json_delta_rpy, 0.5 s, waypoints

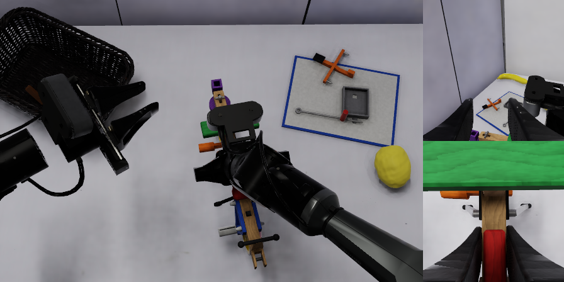R 341 -22 142, 45 11 -89, 21 -98 -1, 18. L 358 110 318, 55 -83 -5, -83 -54 -11, 29. Camera 28 14 931, 40 0 -92, 1 -100 0

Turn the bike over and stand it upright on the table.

{"right": {"position": {"x": 9.6, "y": 4.6, "z": 1.1}, "rotation": {"roll": 0.1, "pitch": -3.2, "yaw": 1.1}, "grip": 0.00}, "left": {"position": {"x": 0.0, "y": 0.4, "z": -0.5}, "rotation": {"roll": -0.5, "pitch": -0.7, "yaw": 0.0}, "grip": 0.28}}
